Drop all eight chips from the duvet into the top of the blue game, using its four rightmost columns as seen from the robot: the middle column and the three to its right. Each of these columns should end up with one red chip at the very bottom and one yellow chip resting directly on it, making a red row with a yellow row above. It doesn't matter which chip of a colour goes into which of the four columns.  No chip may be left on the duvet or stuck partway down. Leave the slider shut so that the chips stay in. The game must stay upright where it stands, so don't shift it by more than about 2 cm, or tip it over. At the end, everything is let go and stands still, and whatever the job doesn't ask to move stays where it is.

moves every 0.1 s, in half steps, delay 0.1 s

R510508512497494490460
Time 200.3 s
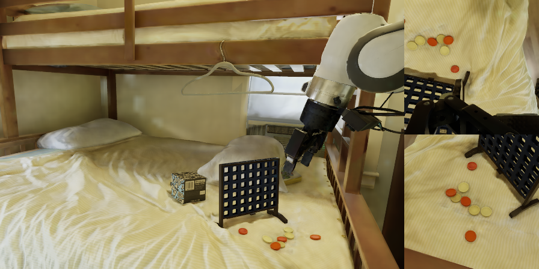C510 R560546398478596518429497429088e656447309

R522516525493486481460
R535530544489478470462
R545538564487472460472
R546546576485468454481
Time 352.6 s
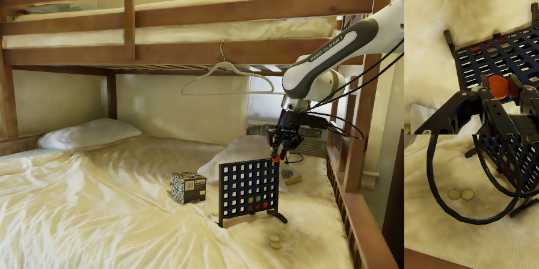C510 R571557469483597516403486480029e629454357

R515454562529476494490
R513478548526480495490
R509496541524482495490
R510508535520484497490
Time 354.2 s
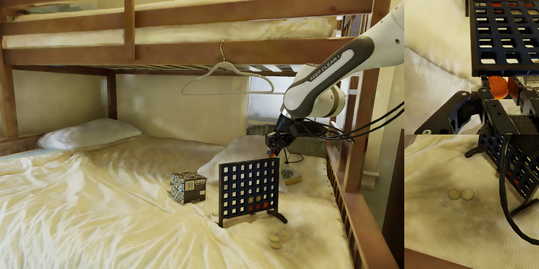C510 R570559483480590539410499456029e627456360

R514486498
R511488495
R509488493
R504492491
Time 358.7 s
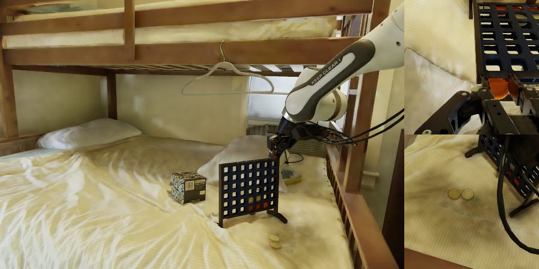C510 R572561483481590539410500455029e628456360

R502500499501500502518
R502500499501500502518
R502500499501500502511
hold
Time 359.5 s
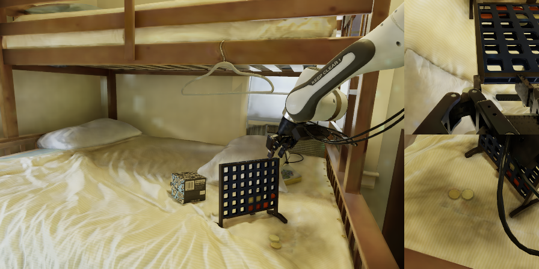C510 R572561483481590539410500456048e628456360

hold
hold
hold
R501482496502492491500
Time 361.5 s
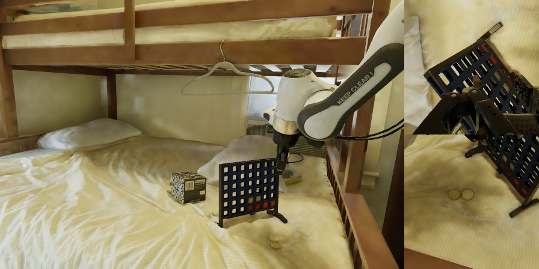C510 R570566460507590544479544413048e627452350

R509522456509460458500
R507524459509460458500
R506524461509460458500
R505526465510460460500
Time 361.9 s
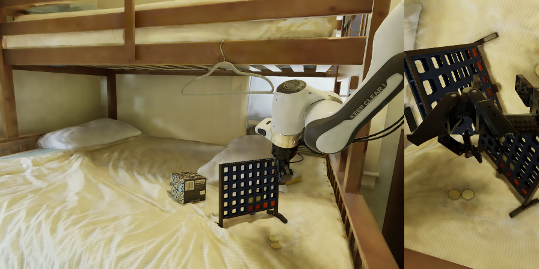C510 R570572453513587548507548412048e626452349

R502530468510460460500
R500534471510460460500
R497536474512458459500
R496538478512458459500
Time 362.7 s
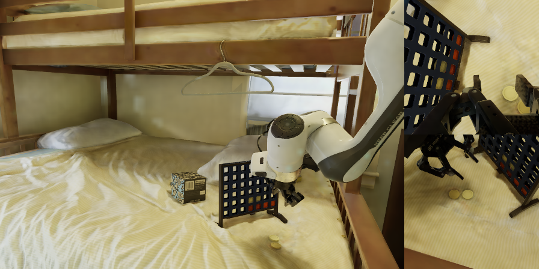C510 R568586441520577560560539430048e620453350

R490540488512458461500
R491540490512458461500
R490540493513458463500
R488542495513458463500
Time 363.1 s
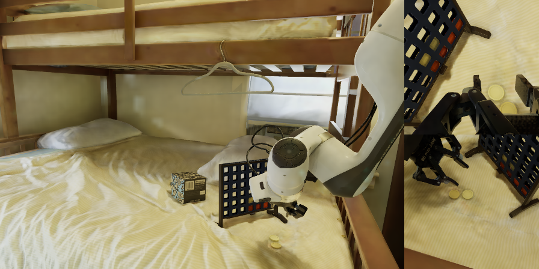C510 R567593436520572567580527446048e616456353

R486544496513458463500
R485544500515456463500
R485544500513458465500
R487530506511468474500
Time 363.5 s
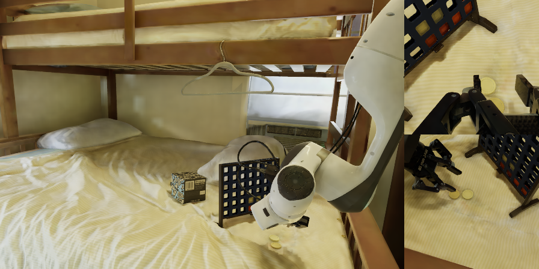C510 R567601433518566573593512466048e611459356

R488526510511474480500
R487518514512478482500
R486516516512478484500
R486514516511482487500
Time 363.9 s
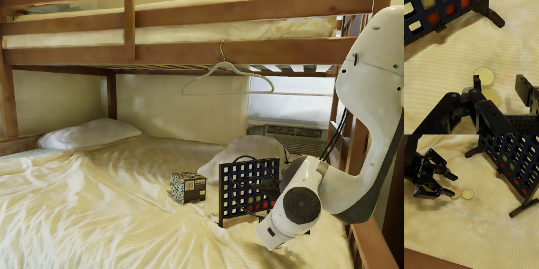C510 R566607431516564576598501478048e607463358

R486512518510484491500
R487510520510486493500
R486508523511488495500
R486510523511488495500
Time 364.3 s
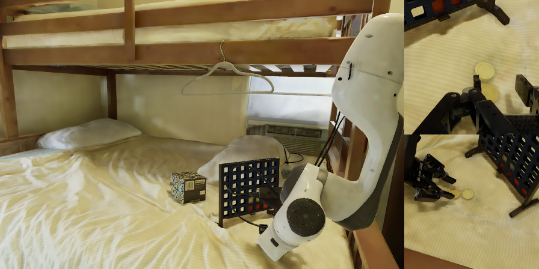C510 R566610431514562577599496485048e605465359

R486506523511490495500
R484502523510492497500
R484496525510494499500
R484492525509496502500
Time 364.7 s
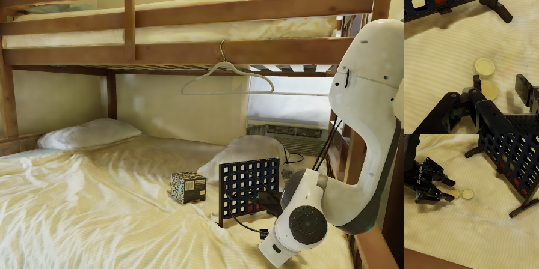C510 R567613430513561578599493488048e604466360

R484490525509496502500
R486490525509496502500
R489492520509498502500
R493496512
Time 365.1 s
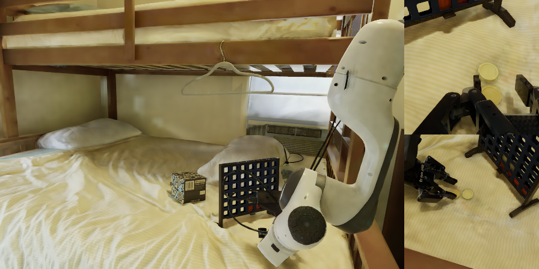C510 R565612432512560579599493490048e603466360

R495500505
hold
hold
hold
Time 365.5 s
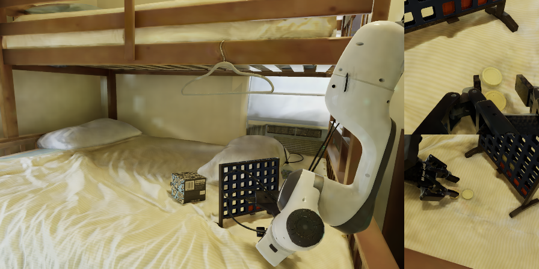C510 R564612433512558581599494490048e602467360

hold
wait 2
R504508513
R507518525501500502500
R505520526
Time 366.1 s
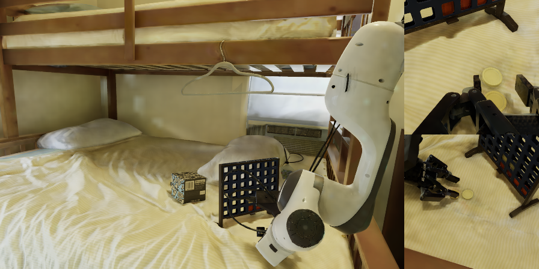C510 R565612434512558581599495490048e602467361

R506526528
R503528524
R503526524
R502524522
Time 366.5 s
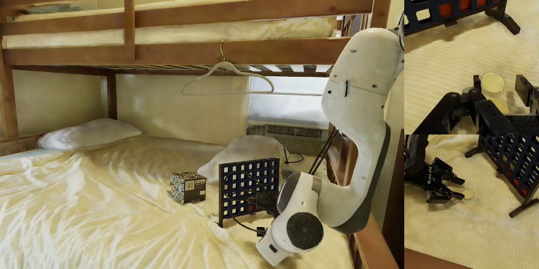C510 R565614438511557582599495490048e601470363

R503524520
R502524516
R503524512
R502522508
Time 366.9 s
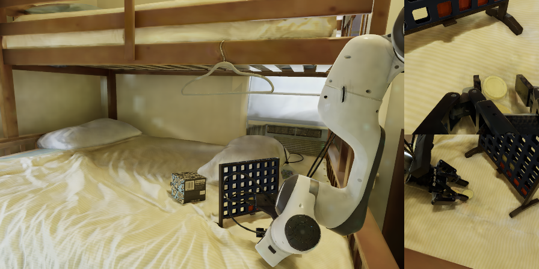C510 R566616440511556582599495490048e600472364

R501522504
R501516502
R501512502
R501510502
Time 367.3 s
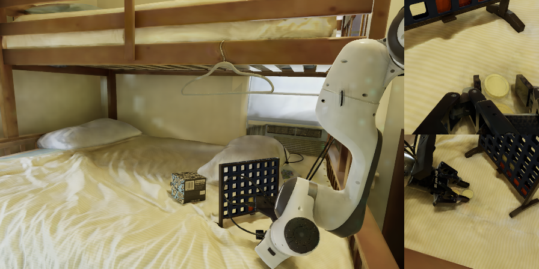C510 R566618441511556582599495490048e599473366

R501508502
R501506502496500501460
R502506501496500501460
R500506500496500501460
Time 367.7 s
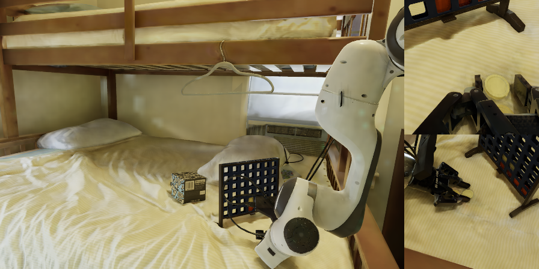C510 R566618441511556582599495490040e599474366

R499506498498500501465
R499504496498500501471
R498504494498498501471
R498504494498498501471
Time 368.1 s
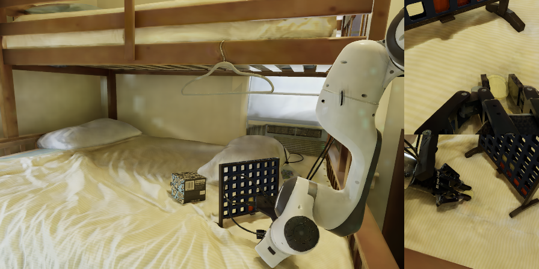C510 R566619442511557581599495489030e599474366

R498504494
R498504494
R498504494
R498504494
R498504494
R498504494
R498504494
R498504494
R499502496
R499502496
R499502496
R499502496
R499502496
R499502496
R499502496
R501502496
R499502496
R501486496498508509490
R501468496499518517490
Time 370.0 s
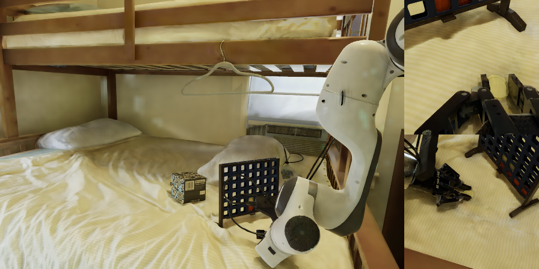C510 R566619442511557581599496490030e600473367

R502450499495528526490
R503432503495538533490
R507418510498544536490
R512406520501546539490
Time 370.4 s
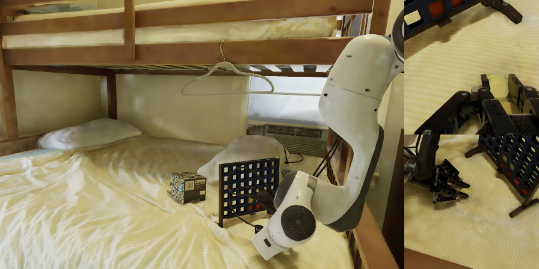C510 R565618440512562578598505481030e602472366

R517404522501546539490
R519406524501548539490
R523408523498548538490
R522408521498548538490
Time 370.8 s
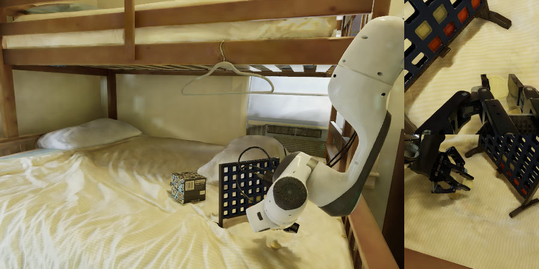C510 R564609442514566573589524461030e607466364

R522410521498548538490
R523412523501548539490
R523414523501548539490
R520416521498548538490
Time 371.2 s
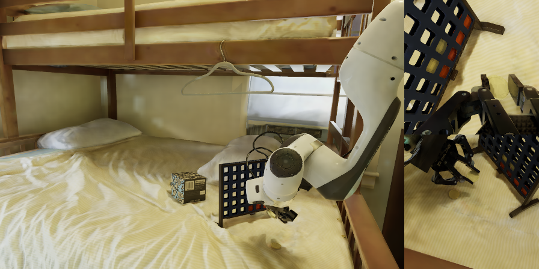C510 R564598446516572567570540441030e614461360

R520418521498548538490
R519418524498548538490
R520418526498548538490
R520420526498548538490
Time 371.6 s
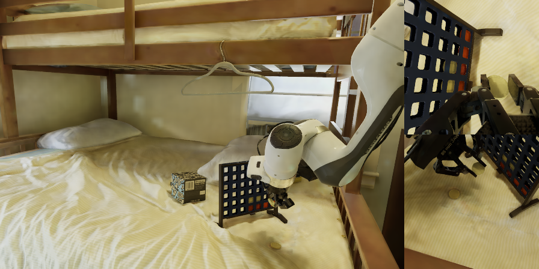C510 R565591448515577562549549428030e618457357

R518422526496548538490
R518424526496546538490
R518424526496546538490
R518426526496548537490
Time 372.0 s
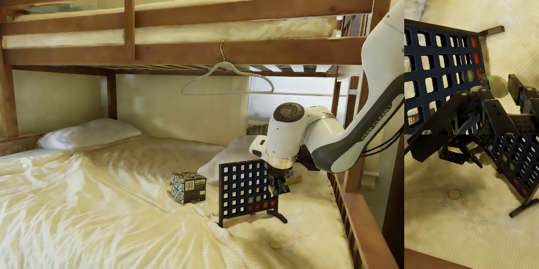C510 R565581453510582557518554418030e623454354

R518428526496548537490
R516428527496548537490
R514432527496546537490
R514432527496546537490
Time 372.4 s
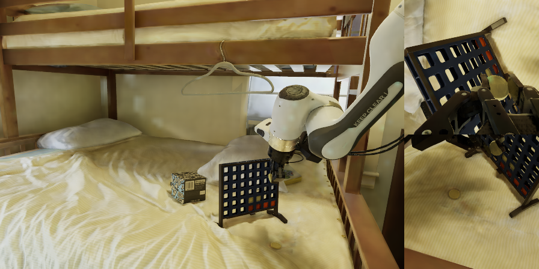C510 R566572458505585553489553416030e626453352

R512434528494546537490
R511436526494546537490
R510438528492546538490
R510440528492546538490
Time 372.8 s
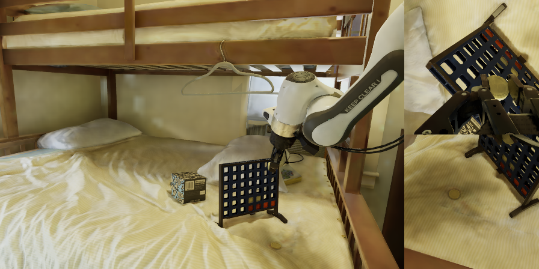C510 R566564463499586550461546420030e628452351

R509442531492546538490
R507446531492546538490
R503450532492546538490
R501454535492544538490
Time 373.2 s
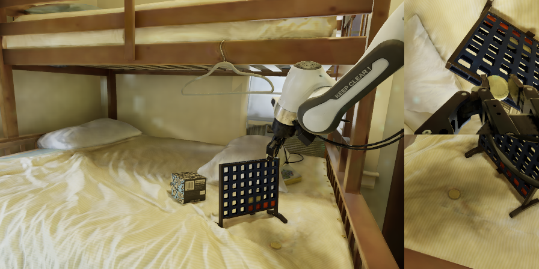C510 R566557469492587549437533430030e629451351

R497464540490544538490
R493476541490542538490
R492488531491532527490
R490510525492526523490
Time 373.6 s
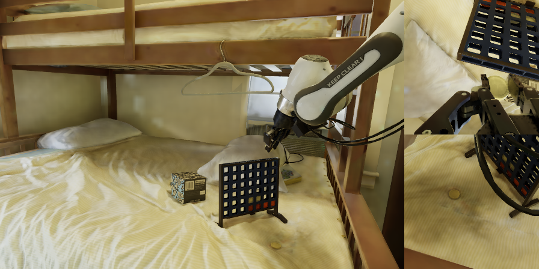C510 R565551476485585550419518445030e630452352

R491522519491522519490
R490528515490520517490
R493526512492518515490
R494522508493514512490
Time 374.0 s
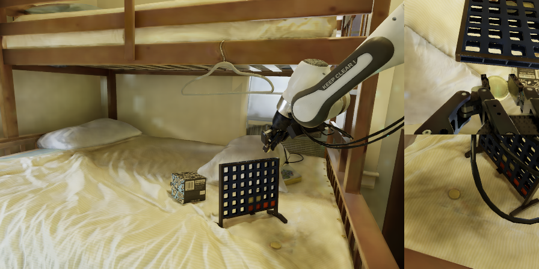C510 R564553479481584550412509453030e629453355

R497520505494512510490
R498518501494512508490
R499518498494512508490
R501516498493510506490
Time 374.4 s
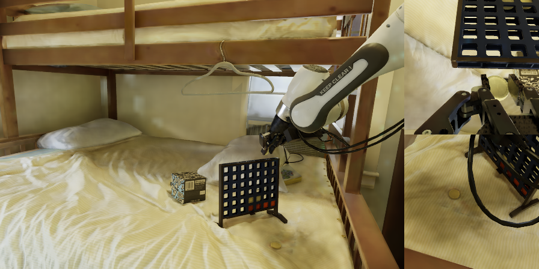C510 R563556480479584551410504457030e628455357

R505510496495508504490
R507506496494506502490
R507504494494504502490
R507502494494504500490
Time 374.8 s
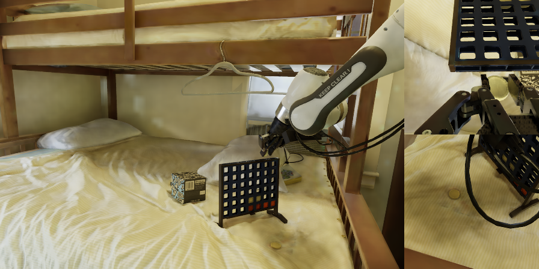C510 R563558481479583551409501459030e628455359

R507502494
R507502494
R506502492
R502500493
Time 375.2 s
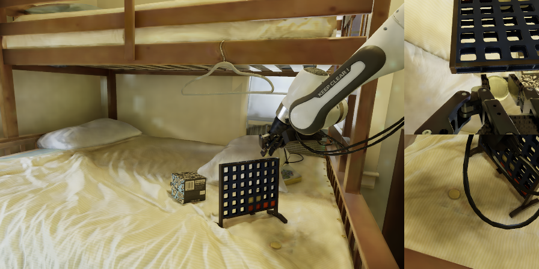C510 R564558481479584550408500462030e628455359

R501498496
R499494496
R499494498
R501494498
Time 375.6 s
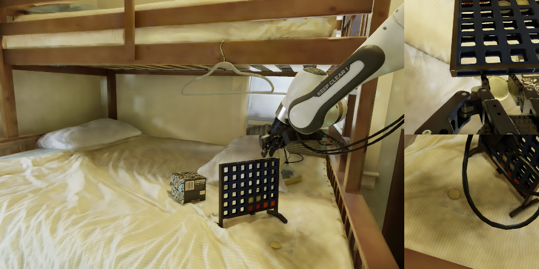C510 R564559480480585549408500461030e628455358

R502496499
R502496499
hold
hold
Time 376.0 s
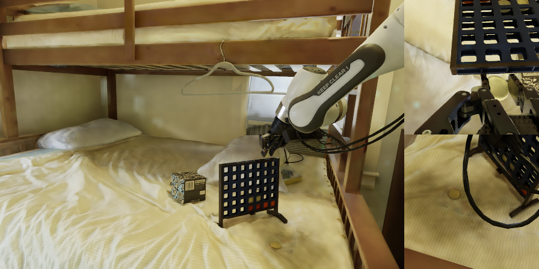C510 R564558480480585549408501461030e628455358

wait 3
R501506498
R503510495
R503510495
R503508495
R501506498
R501506498
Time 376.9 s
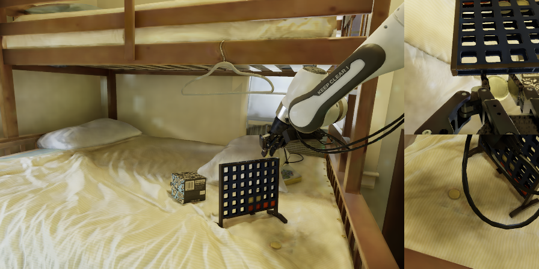C510 R564558480480585549408501461030e628455358

R501506498
R501506498
R501504498
hold
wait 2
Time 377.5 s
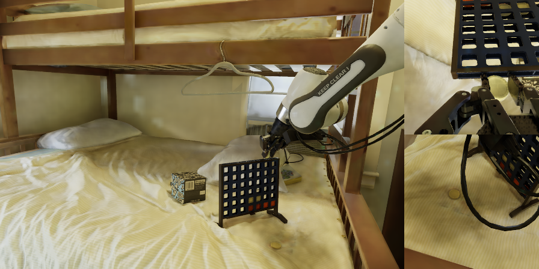C510 R564559479480585548408501461030e628455358

hold
R499504502
R500510500
R500514500
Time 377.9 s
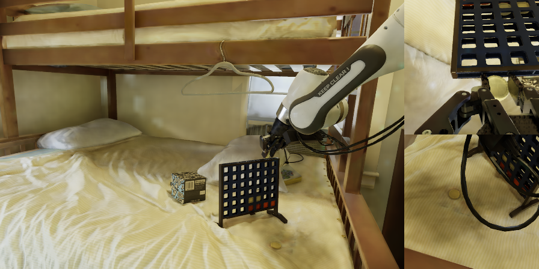C510 R564559479480585549408500461030e628455358

R500518500
R499514502
R497510503
R495508505
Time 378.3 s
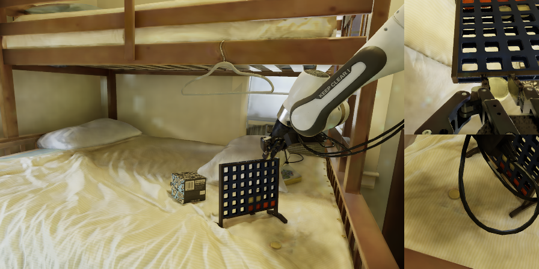C510 R565560478480585549408500461030e628455358

R495508505
R495508505
R495508505
R498506507
R498506507
R498502507
R498500507
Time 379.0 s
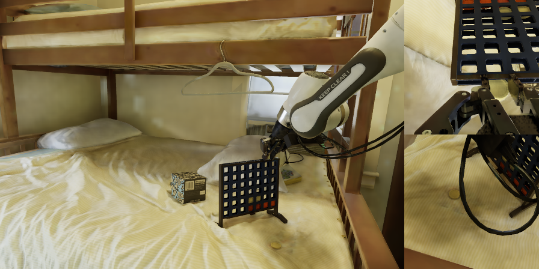C510 R565562478480585549408501460030e627455358

R497498505
R497496505
R499498504
hold
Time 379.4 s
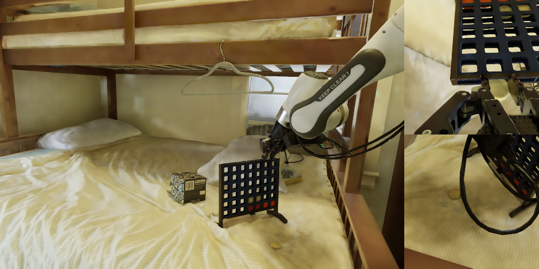C510 R564561479480585549408501461030e627455359

hold
hold
hold
R500500500500500500518
R500500500500500500518
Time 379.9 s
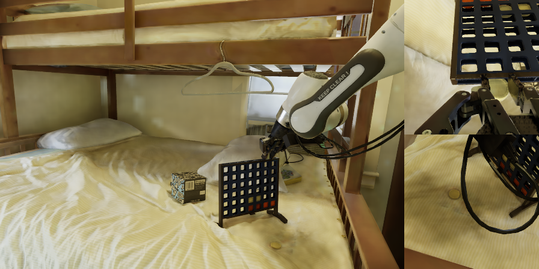C510 R564561479480585549408500461030e627456359

R500500500500500500518
R501500498500500500511
hold
hold
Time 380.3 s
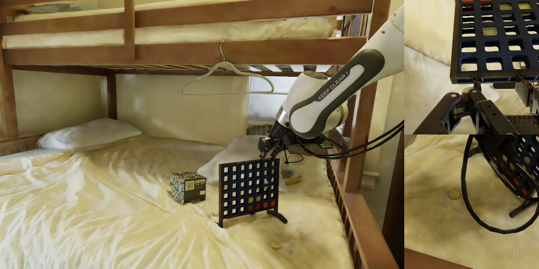C510 R564561479480585549408500461048e627456359

hold
hold
hold
hold
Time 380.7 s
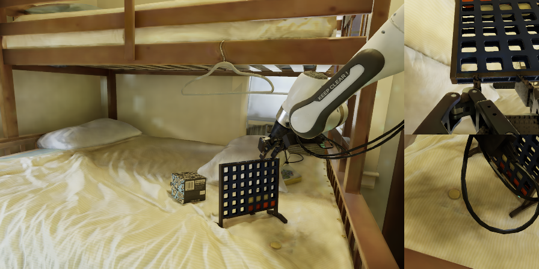C510 R564561479480585549408500461048e627456359

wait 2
R501482496490506503500
R502466493480512503500
R508454475468520505500
R510442456460524507500
R513460434455526509500
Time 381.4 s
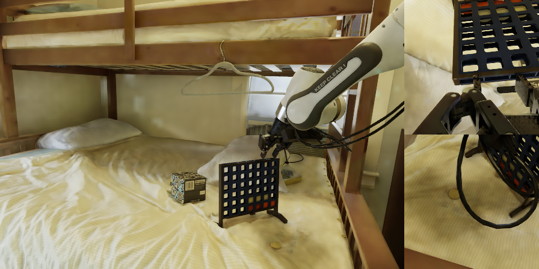C510 R565560479482588544406497466048e627455359

R513484422453528509500
R512512416451530512500
R508532419451530512500
R505544422451530512500
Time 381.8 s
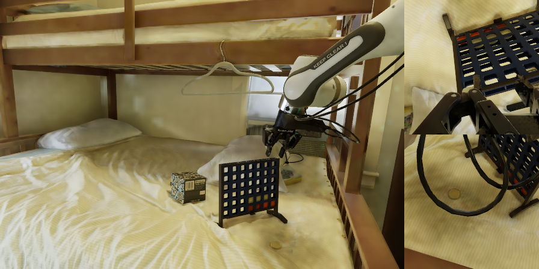C510 R568558469484596525402488484048e629453355

R502548427451530512500
R496554433451530512500
R493558438449530512500
R488562443450532514500
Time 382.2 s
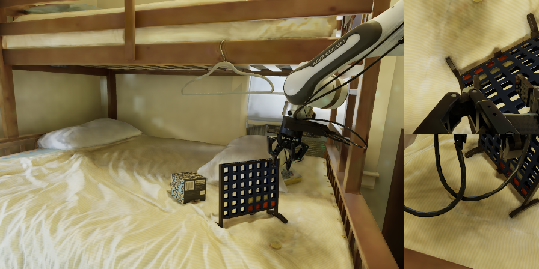C510 R571566457483599505401483503048e629454356

R486562450450532514500
R483564453450532514500
R481564455450530514500
R480564458450532514500
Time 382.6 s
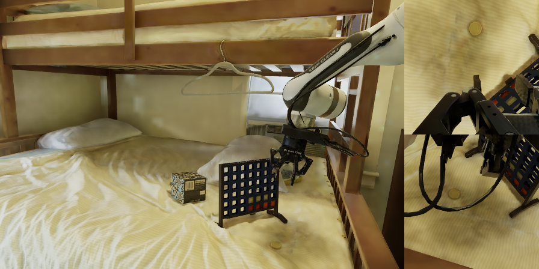C510 R572576449479597485404483523048e629457362

R479564460450532514500
R478564465450532516500
R476564467450532516500
R475564472450532516500
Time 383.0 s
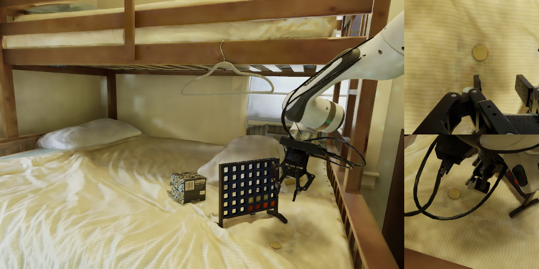C510 R572587442472590467410487542048e629462370

R476566473449532516500
R474566480449534516500
R473562485452532515500
R474544495463524515500
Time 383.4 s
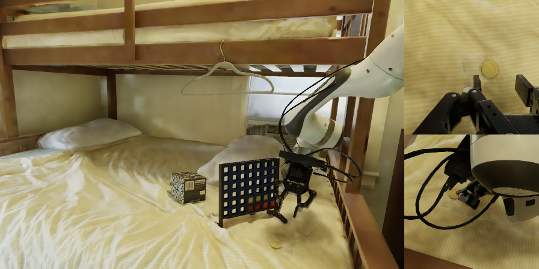C510 R572598437462580453418495557048e629470379

R473534499468520513500
R471524502474518511500
R472516504477516513500
R474512503480514512500
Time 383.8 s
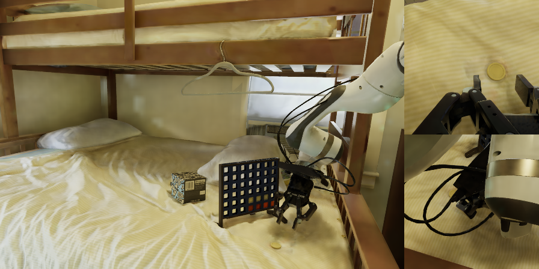C510 R572607435456572446424502565048e630478387

R474508505482512511500
R476506505484512511500
R476502505486512510500
R476502505486512510500
